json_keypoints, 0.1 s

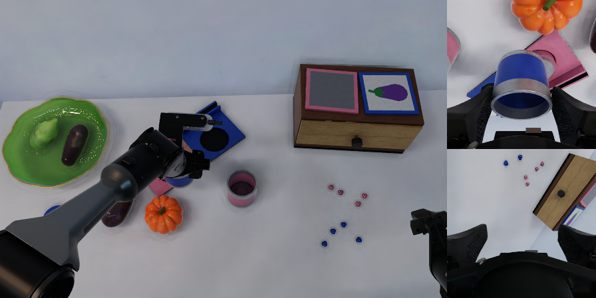R 193 -327 195, 66 -11 -74, 71 41 57, 98. L 389 109 113, 38 -1 -92, 9 100 2, 66. Camera 3 2 855, 49 1 -87, -1 -100 -2
{"right": {"points": [113.6, -313.9, 284.2, 150.7, -351.2, 161.2, 234.7, -302.5, 228.6]}, "left": {"points": [343.3, 110.3, 224.0, 393.2, 151.4, 114.1, 385.5, 66.0, 112.2]}}

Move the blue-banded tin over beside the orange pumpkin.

{"right": {"points": [113.7, -314.2, 284.2, 150.2, -351.6, 160.8, 235.1, -302.4, 228.7]}, "left": {"points": [281.7, 81.5, 239.5, 340.2, 100.7, 130.8, 322.7, 33.6, 131.7]}}
